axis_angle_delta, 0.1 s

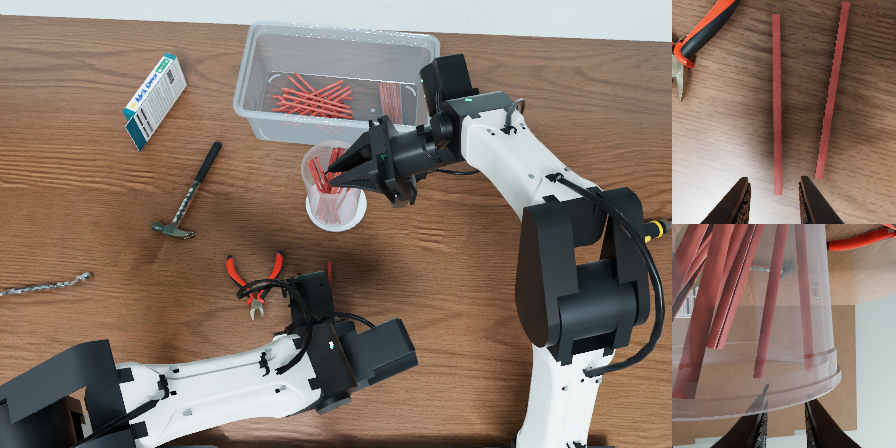R 388 9 150, -12 91 -41, -99 -12 1, 20. L 186 36 61, 47 14 -87, 25 -97 -2, 23. Camera 1 -2 858, 40 1 -91, 4 -100 0

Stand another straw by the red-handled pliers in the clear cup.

right position: 0.3 -0.5 3.7; rotation: -0.02 -1.00 0.05 3.7; gripper: 2.1
left position: 0.3 -0.3 -2.7; rotation: 0.99 0.05 0.09 0.2; gripper: 2.4
